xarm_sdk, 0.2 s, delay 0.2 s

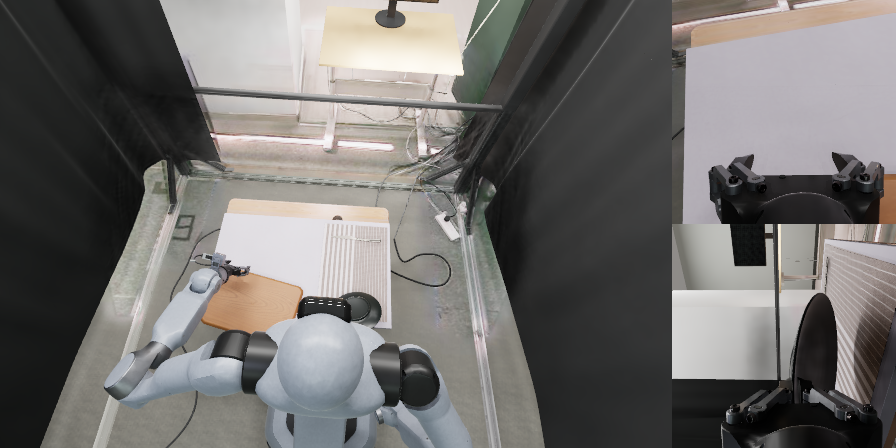R 201 -128 122, 93 37 -2, -2 -1 -100, 7. L 439 400 53, 57 -12 -81, -21 -98 0, 89. Camera -84 -15 1417, 48 1 -88, 7 -100 3
right.set_servo_cartesian([200.7, -127.6, 121.6, -91.2, 0.0, -68.4])
right.set_gripper_position(66)
left.set_servo_cartesian([439.0, 399.6, 53.0, 180.0, -35.9, -12.0])
left.set_gripper_position(840)

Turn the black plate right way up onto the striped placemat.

right.set_servo_cartesian([203.0, -127.7, 127.7, -90.4, -0.1, -68.3])
right.set_gripper_position(0)
left.set_servo_cartesian([439.8, 401.1, 53.7, 180.3, -35.8, -12.2])
left.set_gripper_position(850)
